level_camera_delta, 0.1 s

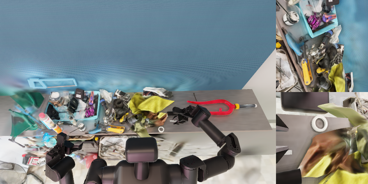R 266 1241 572, -49 87 1, 3 1 100, 28. L -439 1085 380, 32 59 74, 92 0 -40, 107. Camera 1482, -2 82 57, 100 3 0

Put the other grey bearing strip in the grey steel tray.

R529503513500501500501
